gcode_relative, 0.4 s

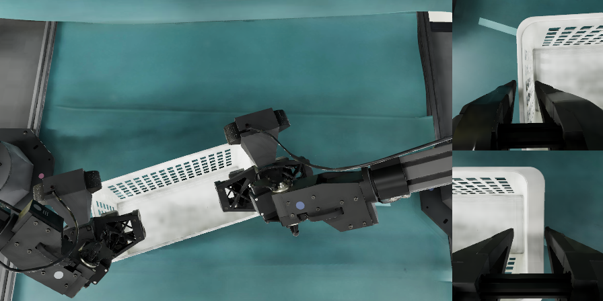R 0 -36 114, 39 17 -90, 32 -95 -4, 34. L -89 232 97, 41 15 -90, 30 -95 -3, 20. Camera -164 5 810, 29 2 -96, 2 -100 -1

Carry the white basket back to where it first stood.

T1 G91 G1 X-0.1 Y-0.8 Z34.6 A-0.2 B-0.1 C-0.1 S67.2
T2 G91 G1 X-0.3 Y0.7 Z35.9 A0.2 B-0.1 C0.1 S67.0
